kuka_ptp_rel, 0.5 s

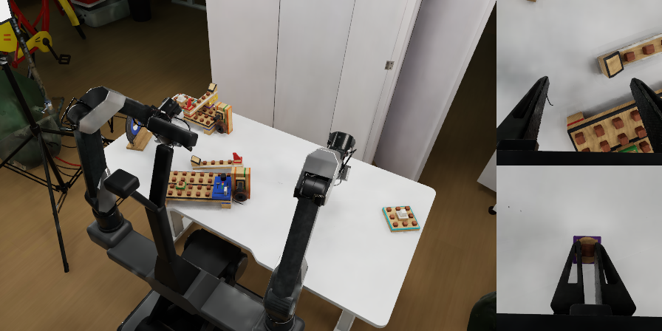R joints 6 126 -87 17 5 -5, 495 -265 96, 58 15 -80, 22 -97 -2, 12. L joints -13 99 -52 17 3 -22, 323 266 106, 47 -6 -88, 13 -98 14, 89. Camera -457 -517 1042, 61 38 -69, 53 -85 0

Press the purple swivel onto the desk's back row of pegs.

R: PTP_REL {A1 9.51, A2 -2.04, A3 -2.16, A4 4.40, A5 -4.10, A6 5.87}
R: GRIP(0.0)
L: PTP_REL {A1 10.76, A2 5.83, A3 -0.57, A4 -11.22, A5 -4.35, A6 15.38}
L: GRIP(89.8)
